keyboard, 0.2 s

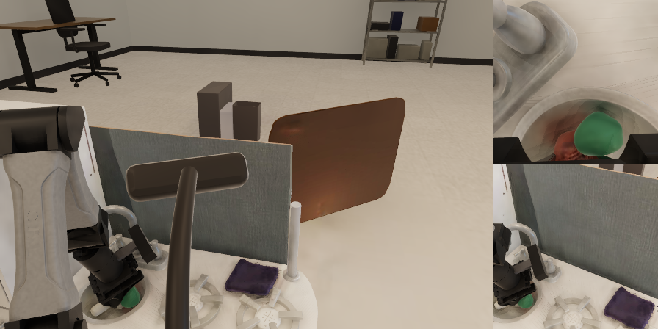R -315 643 586, 18 91 36, 56 21 -80, 35. Camera 616, 0 45 89, 100 0 0

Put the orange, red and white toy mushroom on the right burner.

> r26 s2 x6
